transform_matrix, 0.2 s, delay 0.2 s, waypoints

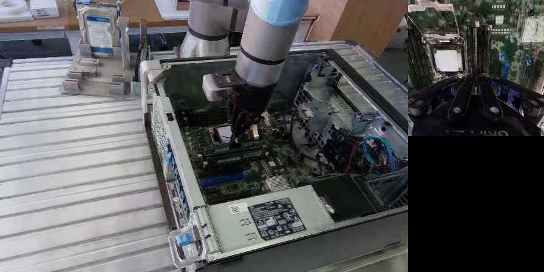R 390 -62 69, -1 -1 -100, 100 -2 -1, 1. Camera 756 -303 520, -63 29 -72, 30 95 12
matrix: 0.016 1.000 -0.012 0.390 1.000 -0.016 -0.011 -0.062 -0.011 -0.011 -1.000 0.069; gripper: 0.001

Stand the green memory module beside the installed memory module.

matrix: 0.008 1.000 -0.001 0.393 1.000 -0.008 -0.005 -0.064 -0.005 -0.001 -1.000 0.068; gripper: 0.000
